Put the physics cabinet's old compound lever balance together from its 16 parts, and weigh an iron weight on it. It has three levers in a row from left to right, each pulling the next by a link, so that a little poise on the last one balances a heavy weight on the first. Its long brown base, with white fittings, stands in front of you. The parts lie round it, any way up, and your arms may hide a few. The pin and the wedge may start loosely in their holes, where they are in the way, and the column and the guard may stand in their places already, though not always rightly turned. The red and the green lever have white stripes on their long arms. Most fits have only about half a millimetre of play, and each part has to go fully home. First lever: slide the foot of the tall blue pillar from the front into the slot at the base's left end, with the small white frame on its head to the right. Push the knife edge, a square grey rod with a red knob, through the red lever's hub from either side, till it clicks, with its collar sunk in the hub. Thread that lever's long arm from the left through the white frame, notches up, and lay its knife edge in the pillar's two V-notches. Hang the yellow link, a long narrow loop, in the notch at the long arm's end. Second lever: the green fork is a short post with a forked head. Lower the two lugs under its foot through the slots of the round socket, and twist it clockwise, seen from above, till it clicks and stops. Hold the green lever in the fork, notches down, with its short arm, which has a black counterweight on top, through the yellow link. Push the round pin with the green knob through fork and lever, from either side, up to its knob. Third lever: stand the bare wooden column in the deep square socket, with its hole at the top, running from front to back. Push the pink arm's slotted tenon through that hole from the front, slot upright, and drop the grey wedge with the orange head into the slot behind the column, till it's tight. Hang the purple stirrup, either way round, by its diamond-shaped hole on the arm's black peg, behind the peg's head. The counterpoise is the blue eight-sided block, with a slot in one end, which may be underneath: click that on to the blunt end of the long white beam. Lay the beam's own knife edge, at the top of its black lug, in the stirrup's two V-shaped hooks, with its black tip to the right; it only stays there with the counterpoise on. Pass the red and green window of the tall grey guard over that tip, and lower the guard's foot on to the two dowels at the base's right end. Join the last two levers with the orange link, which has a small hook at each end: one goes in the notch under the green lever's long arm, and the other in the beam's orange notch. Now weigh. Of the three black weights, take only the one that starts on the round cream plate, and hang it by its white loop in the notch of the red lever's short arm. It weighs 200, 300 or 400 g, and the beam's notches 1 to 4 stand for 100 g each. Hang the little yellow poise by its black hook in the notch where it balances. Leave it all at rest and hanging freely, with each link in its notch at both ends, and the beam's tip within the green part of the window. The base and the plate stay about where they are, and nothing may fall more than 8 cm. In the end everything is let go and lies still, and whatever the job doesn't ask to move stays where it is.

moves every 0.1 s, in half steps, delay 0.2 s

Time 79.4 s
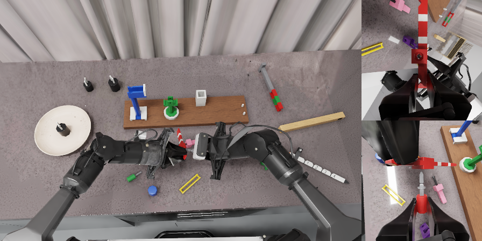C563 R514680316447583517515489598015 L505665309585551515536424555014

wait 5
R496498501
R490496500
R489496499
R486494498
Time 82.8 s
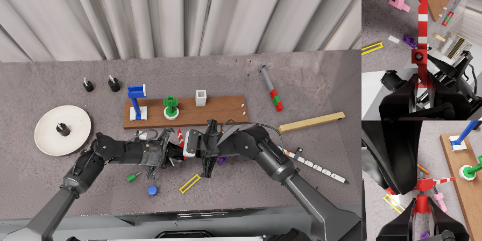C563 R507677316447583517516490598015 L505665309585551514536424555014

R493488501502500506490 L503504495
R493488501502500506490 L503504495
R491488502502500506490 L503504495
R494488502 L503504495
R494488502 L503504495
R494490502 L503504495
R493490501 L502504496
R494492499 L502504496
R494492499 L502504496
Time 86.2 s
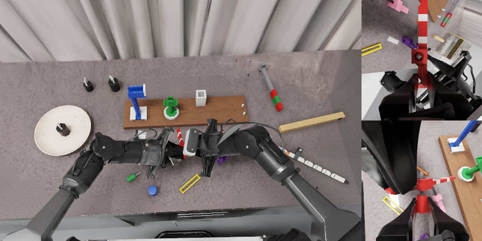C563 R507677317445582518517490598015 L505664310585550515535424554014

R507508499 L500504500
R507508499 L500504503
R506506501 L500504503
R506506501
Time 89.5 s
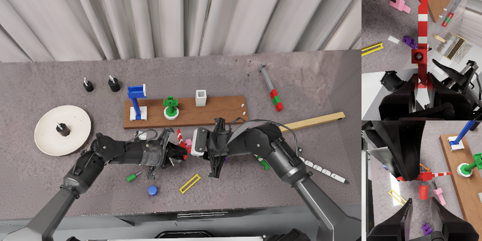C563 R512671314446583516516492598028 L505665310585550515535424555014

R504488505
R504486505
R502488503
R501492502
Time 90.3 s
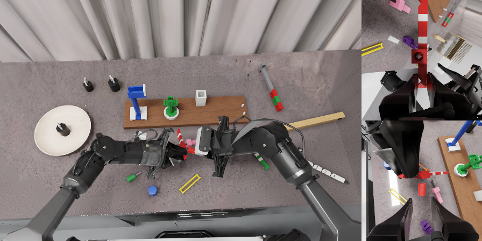C563 R514668314446582517516490598028 L505665310585550515535424555014

L493502495507504505490
L487504493513506510490
R491498507497508502540 L473510488524510517490
R481496518492514506540 L464514487533514522490
R466494532486524511540 L457520488537516527490
R455496546481530515529 L450526491536514530490
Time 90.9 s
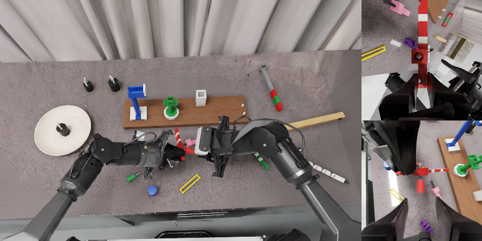C563 R514668315445582518518491598052 L503665308583553517540422548014

R447498555478536520516 L445530495536512533490
R445498559476538521505 L443530499539512533490
R444498558475538523500 L443530505539512533490
R444496558476538524500 L442528510539510536490
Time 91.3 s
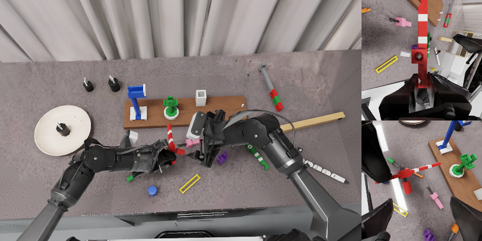C563 R508667322443580518533502594090 L496666306577560522555421527014

R442496556476538524500 L440528517539508536490
R442494556476538524500 L439526523540506537490
R443494553476538524500 L437522530541504536490
R444494552477538526500 L435518537543504538490
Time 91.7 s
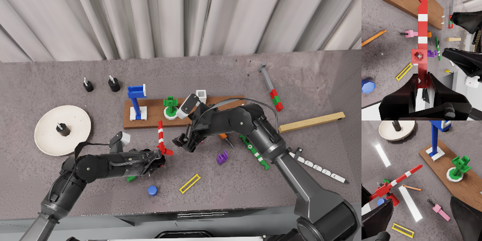C563 R500668331439577520551520583090 L489668304568567529568427507014

R443492550477538526500 L434516542543502538490
R443492550477536526500 L434512545543502538490
R446490548478536527500 L433508548545502538490
R446490545480534526500 L433504551545500538490
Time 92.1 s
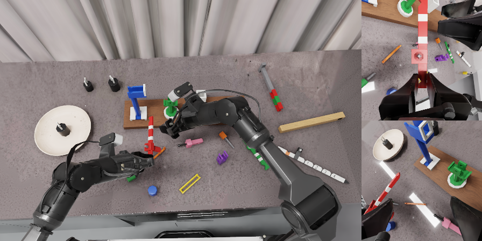C563 R492671339435573521564538567090 L480669305558571539580440490014

R453486537483530524500 L433500553547500540490
R461482531488526520500 L434494555545500541490
R475476520497516515500 L434488558546500542490
R485470510503510510500 L434484558546500542490
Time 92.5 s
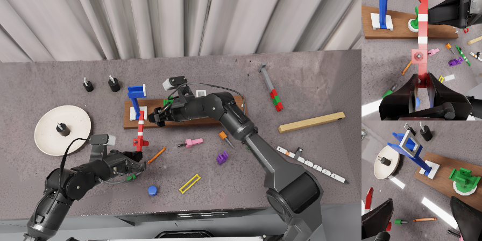C563 R485674346432570523570553548090 L472670309548571552588458476014

R492468503506504508500 L435480559549500543490
R494466502508502507500 L436474558549500543490
R496468501509502505500 L453478550538500531490
R496470501509502505500 L457476549535500531490
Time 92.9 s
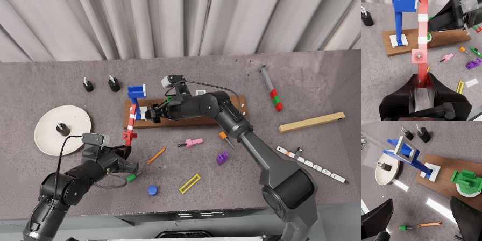C563 R483675347432569523571556542090 L464668313537568564593480468014

R497472500508502507500 L459476548534500530490
R499476498507502505500 L459474548535500531490
R500484497 L468476543530500525490
R500496497 L473476540529500523490
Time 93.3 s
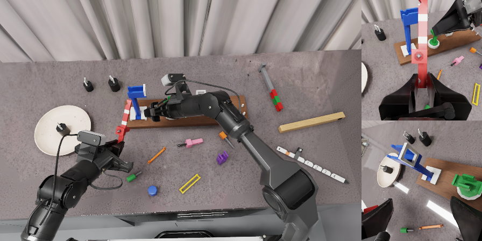C563 R482673348430567526571557543090 L459666316530564571593495465014

L474476538527500522490
R500504500 L474474538527500522490
L475474540527500522490
L475474540527500522490
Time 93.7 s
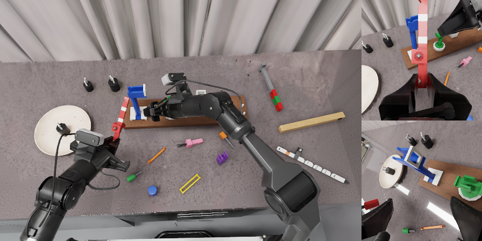C563 R482671347430566527570557543090 L456665317526561575593505464014

L474474538527500522490
L477476536523500520490
L483478534521500517490
L486480531518500514490
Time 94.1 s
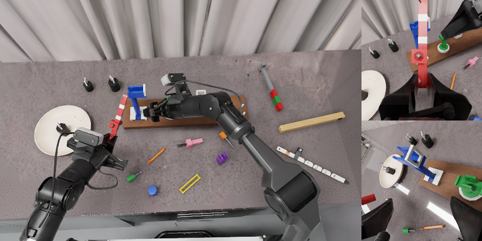C563 R482671347430566527570557543090 L454664319523558578592512464014

L488480530519500511490
L490480529519500511490
L490482529517500509490
L493484526515500509490
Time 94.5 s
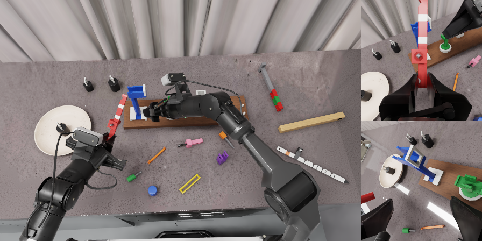C563 R482671347430566527570557543090 L454664319522557579592515463014

L495490519511500507490
L498494514505500503490
L501498507
hold
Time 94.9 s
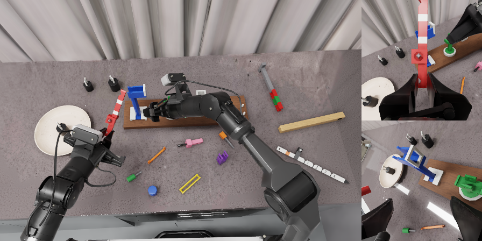C563 R482671347430566527570557543090 L452662322520553582591521464014

hold
L489486509512500511490
L478474517521502524490
L473462524529504533490
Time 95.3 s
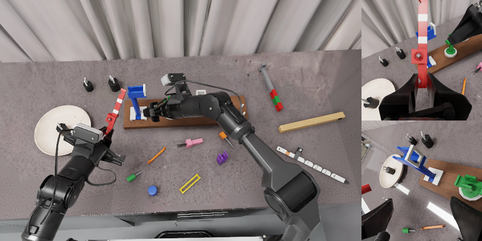C563 R482671347430566527570557543090 L452662323520552583591522465014

L473458524533506538490
L476456524532508541490
L476456524532508541490
L480454523531508542490
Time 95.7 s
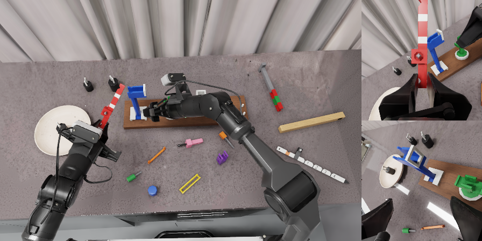C563 R482671347430566527570557543090 L448657327514543589585541467014

L484456525529508540490
L490458526528508542490
L491460527528508542490
L496462527526508543490
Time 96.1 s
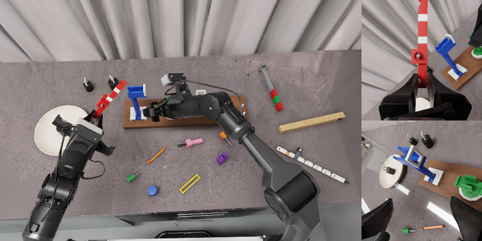C563 R482671347430566527570557543090 L445651332510530595571564472014

L498464527526508543490
L500468528524510543490
L501472530521510542490
L503474533522508541490
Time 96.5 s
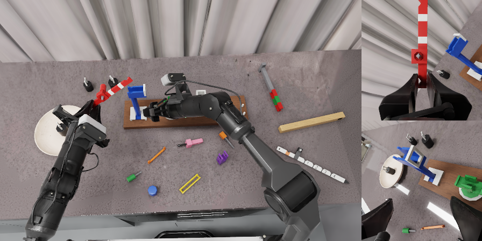C563 R482671347430566527570557543090 L443647337510519598551583478014

L503470536522508541490
L503472539524508543490
L502476542522508541490
L500486546521506539490
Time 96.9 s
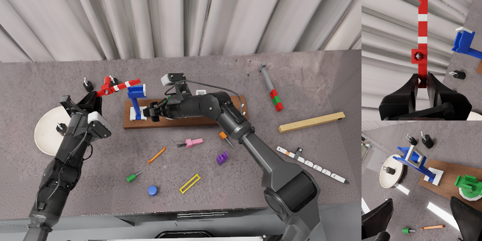C563 R482671347430566527570557543090 L444645343514512598526595484014

L499490550520506538490
L489502554517508538490
L484508554516506533490
L485500535513504523490
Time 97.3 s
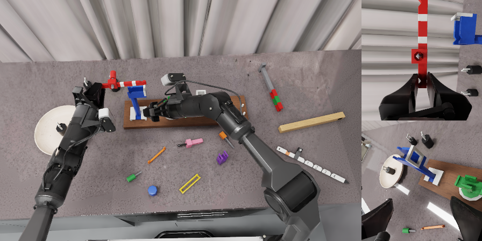C563 R482671347430566527570557543090 L444648352518509598499600491014

L478498517512502511490
L472492504510500500490
L472492500509500498490
L475498497506498495490
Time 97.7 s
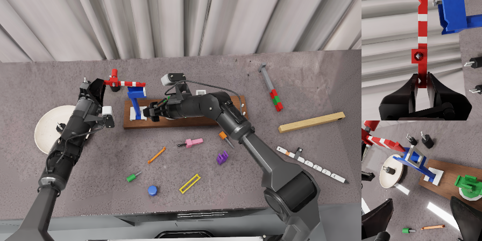C563 R482671347430566527570557543090 L441654359522509597483598495014

L477498493504496492490
L481496492504496492490
L478492492504496492490
L479490493504496492490
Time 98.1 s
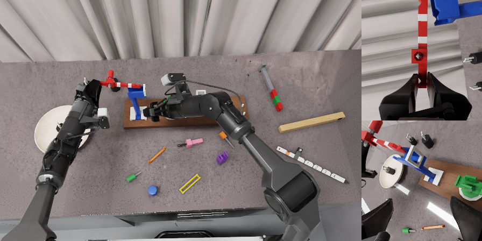C563 R482671347430566527570557543090 L437656360522508597482598496014

L481490492504496492490
L481490492503496490490
L483488491503496490490
L487484493503496490490
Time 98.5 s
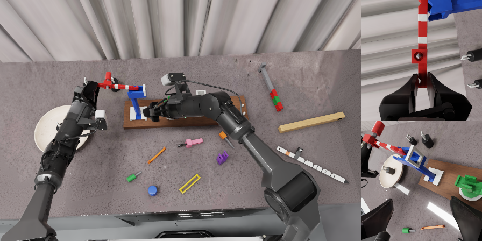C563 R482671347430566527570557543090 L435658360523508597481598497014

L489482493503494490490
L492480493504494489490
L492480493504494489490
L492478493504494489490
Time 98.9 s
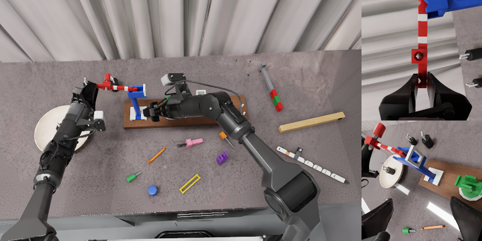C563 R482671347430566527570557543090 L434659360523508597480598497014

L492478493504494489490
L492480493503496490490
L495484494502496493490
L498488494
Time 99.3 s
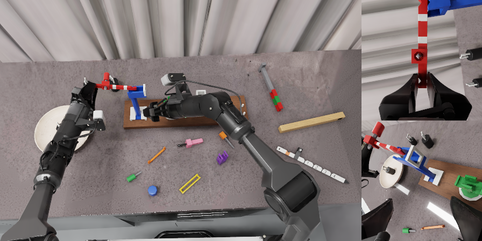C563 R482671347430566527570557543090 L434659360522507597483598497014

L498494497
hold
hold
hold
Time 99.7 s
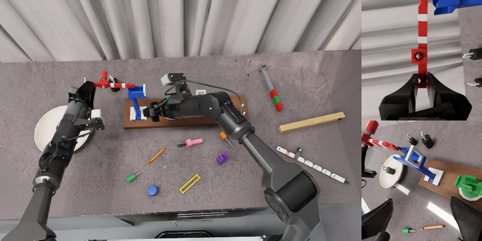C563 R482671347430566527570557543090 L433657359520505598486599498014

hold
L507508499
L511514501
L513516500501500502490
L508510501
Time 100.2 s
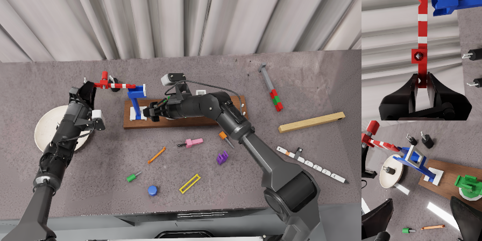C563 R482671347430566527570557543090 L434657359520506598486599497014

L507512502
L510512503
L512516503504502502490
L512516503
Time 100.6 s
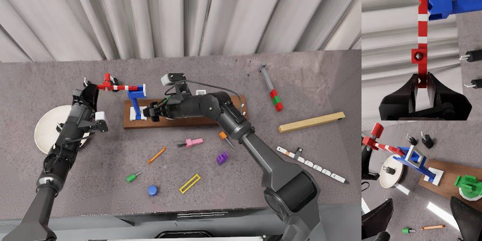C563 R482671347430566527570557543090 L435659359520506598485599497014

L509510505
L507504505
L505500503
L505500503
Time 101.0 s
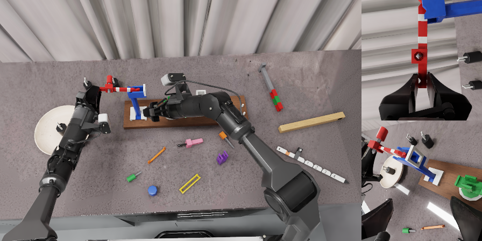C563 R482671347430566527570557543090 L436661359519505598485599497014

L505500503
L504500502
hold
hold
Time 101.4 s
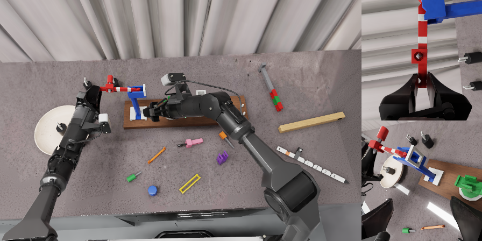C563 R482671347430566527570557543090 L437661359520505598485599498014

hold
hold
L508504501
L517504502
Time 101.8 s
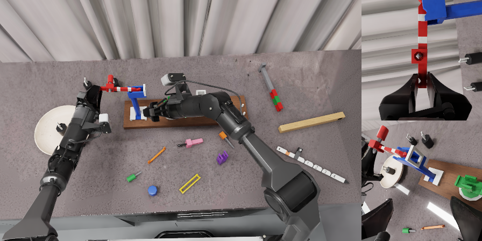C563 R482671347430566527570557543090 L437661359521504598485599499014

L522506503
L522506503
L520506502
L518508501
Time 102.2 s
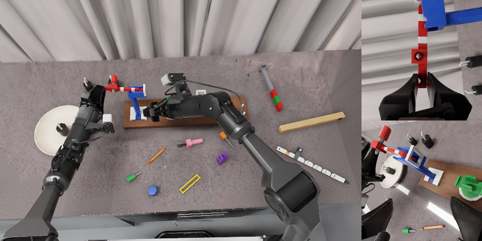C563 R482671347430566527570557543090 L440661359522503598484599500014

L513508500
L513506500
L514506502
L516506500
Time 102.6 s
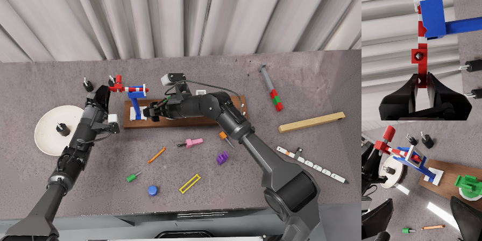C563 R482671347430566527570557543090 L443662359521503598485599500014

L511504501
L508504501
L506502501
L504500499
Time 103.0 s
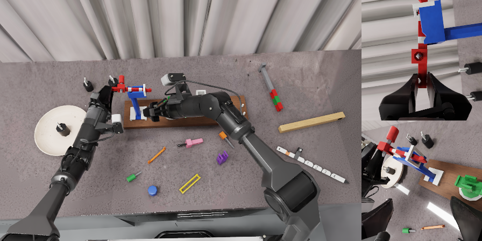C563 R482671347430566527570557543090 L445663360521504598485599499014

hold
hold
hold
L507500499
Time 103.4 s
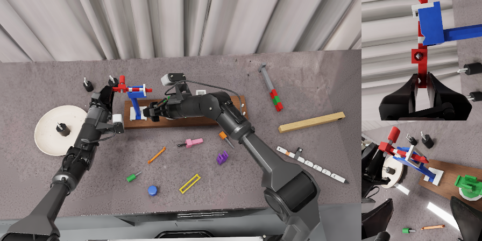C563 R482671347430566527570557543090 L446663360521504598485599499014

L513500500
L514500502
L514500502
L508500501
L506498501
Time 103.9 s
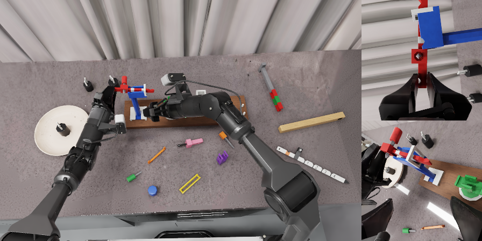C563 R482671347430566527570557543090 L447664360521505598484599499014

hold
hold
hold
hold
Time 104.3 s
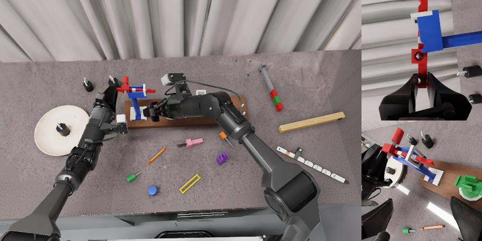C563 R482671347430566527570557543090 L448664360521505598485599498014

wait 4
L506498501
L510498500
L511498501502498499490
L511498501
L512498503
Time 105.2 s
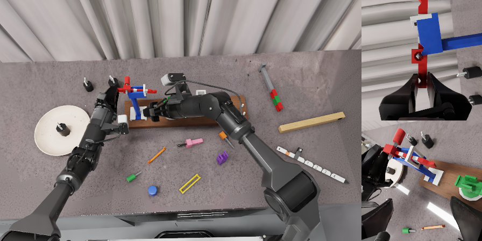C563 R482671347430566527570557543090 L449664360521505598484599499014

L512498503
L508504501502500496490
L504508502502500493490
L500508500503500490490
